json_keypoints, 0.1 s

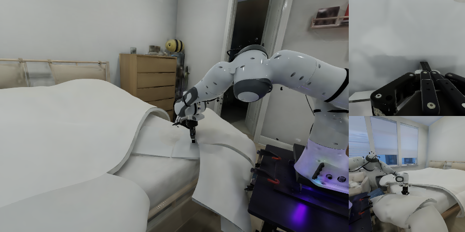R 609 -135 49, -13 -9 -99, 40 -92 3, 0. Camera 200 809 561, 49 -81 -32, -85 -53 6
{"arm": {"points": [624.7, -124.5, 167.7, 604.9, -126.2, 48.9, 613.0, -144.8, 49.6]}}

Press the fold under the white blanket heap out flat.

{"arm": {"points": [611.0, -124.2, 175.8, 586.8, -123.7, 57.8, 594.5, -142.2, 57.8]}}
